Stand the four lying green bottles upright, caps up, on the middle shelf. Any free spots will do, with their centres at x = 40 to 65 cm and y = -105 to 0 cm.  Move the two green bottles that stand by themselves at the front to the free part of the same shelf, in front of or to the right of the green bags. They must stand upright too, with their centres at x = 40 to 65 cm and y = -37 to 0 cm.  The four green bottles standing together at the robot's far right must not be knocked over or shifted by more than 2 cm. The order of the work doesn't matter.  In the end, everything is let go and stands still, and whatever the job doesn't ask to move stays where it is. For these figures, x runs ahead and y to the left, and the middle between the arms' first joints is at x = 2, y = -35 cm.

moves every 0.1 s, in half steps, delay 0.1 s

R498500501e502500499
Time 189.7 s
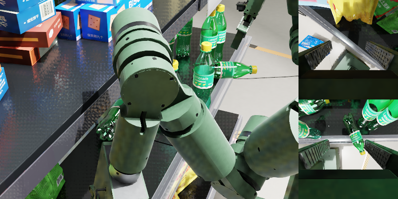C534 R572632535476596512543499590087e619617521 L479631339478597511477484596087e533605357

R488500503502504504500e507502501
R477500508504506509500e518504501
R470502511508508512500e524506500
R462500513508510514500e529506500
R456498513510510517500e534506502
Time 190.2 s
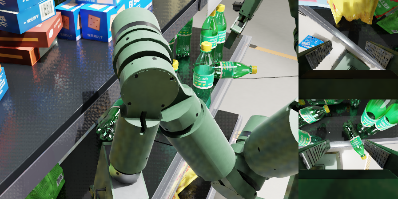C534 R566631537469593518548499588087e623618521 L479631339478597511477484596086e533605357

R449496514512510521500e542506501
R446492511511508524500e545506502
R442488508511504526500e548504500
R441482500514502527500e551502501
R440476487513500529500e551500501
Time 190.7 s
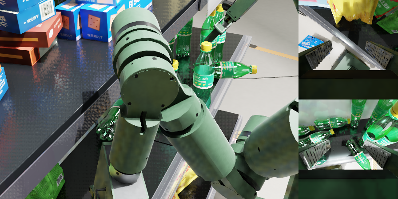C534 R549628540449581530554502584087e635619521 L479631339478597511477484596086e533605357

R438474475511494530500e555500500
R441470461509490531500e555496500
R447466445509486529500e555494500
R455466428506482528500e552492499
R461464412504480529500e555490500
